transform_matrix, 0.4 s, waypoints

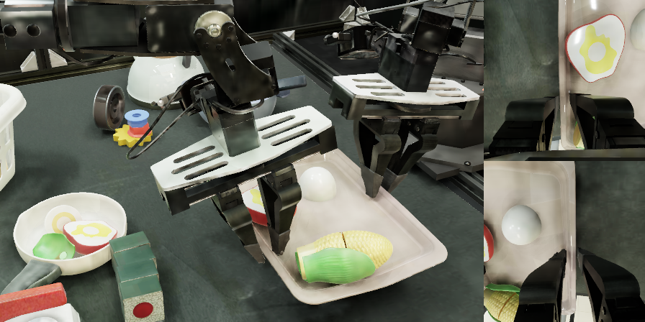R -152 -252 82, 3 19 -98, -1 -98 -19, 9. L -189 -108 78, -2 -22 -97, -1 -97 22, 11. Camera -588 90 446, 78 -34 -53, -40 -92 0
right matrix: 0.999 -0.015 0.034 -0.152 -0.021 -0.981 0.190 -0.252 0.031 -0.191 -0.981 0.082; gripper: 0.009
left matrix: 1.000 -0.011 -0.023 -0.189 -0.016 -0.975 -0.223 -0.108 -0.020 0.223 -0.975 0.078; gripper: 0.011

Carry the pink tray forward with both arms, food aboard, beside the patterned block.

right matrix: 0.999 -0.018 0.032 -0.148 -0.024 -0.978 0.206 -0.247 0.027 -0.207 -0.978 0.040; gripper: 0.000
left matrix: 1.000 -0.001 -0.020 -0.182 -0.006 -0.971 -0.237 -0.105 -0.019 0.237 -0.971 0.038; gripper: 0.000
